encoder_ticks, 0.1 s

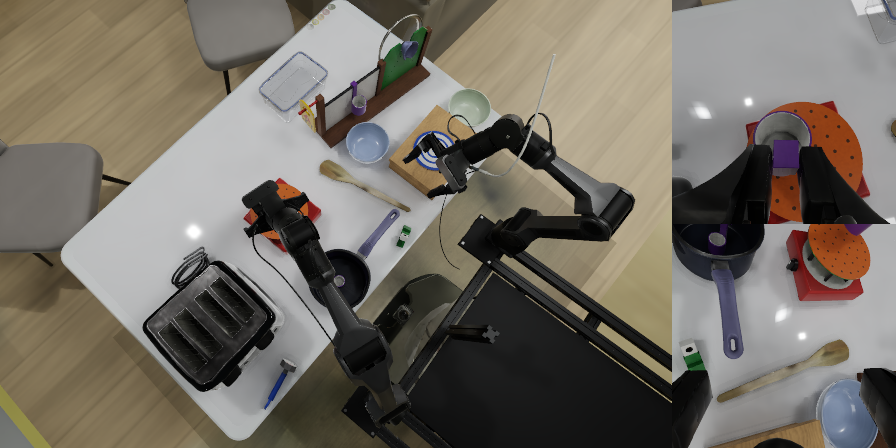R joints -2 69 -67 39 65 -93, 282 -171 263, 41 56 -72, 91 -17 38, 86. L joints -20 120 -124 8 61 -10, 515 118 250, 64 -13 -75, -27 -96 -7, 14. Camera 216 227 1154, 16 -19 -97, -77 -64 0
2024,2835,1290,2492,2783,987,86,1818,3413,636,2135,2737,1932,14

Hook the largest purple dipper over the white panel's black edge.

2041,2874,1264,2535,2833,898,86,1805,3368,712,2003,2693,2105,0
